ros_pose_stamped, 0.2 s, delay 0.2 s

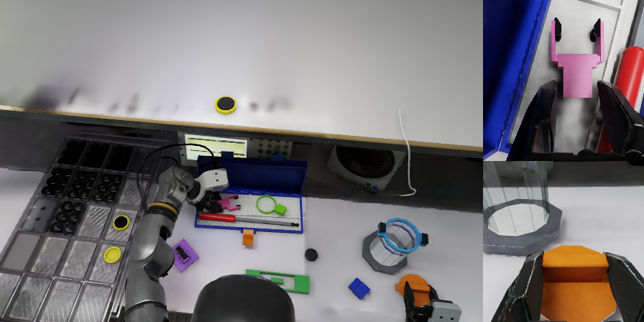R 225 -381 27, 97 -4 -25, -4 -100 0, 46. L 393 103 26, 15 -56 -82, -95 -31 4, 30. Camera -23 10 820, 57 5 -82, 10 -99 1
right_pose: {position: {x: 0.2249, y: -0.3808, z: 0.0273}, orientation: {x: 0.792, y: -0.017, z: 0.611, w: 0.014}}
right_gripper: {position: 0.0458}
left_pose: {position: {x: 0.3926, y: 0.1033, z: 0.0256}, orientation: {x: 0.775, y: -0.554, z: 0.234, w: 0.192}}
left_gripper: {position: 0.0305}

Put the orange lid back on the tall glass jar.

right_pose: {position: {x: 0.2143, y: -0.3780, z: 0.0699}, orientation: {x: 0.789, y: -0.002, z: 0.614, w: 0.000}}
right_gripper: {position: 0.0000}
left_pose: {position: {x: 0.3906, y: 0.0895, z: 0.0657}, orientation: {x: 0.770, y: -0.558, z: 0.242, w: 0.195}}
left_gripper: {position: 0.0705}
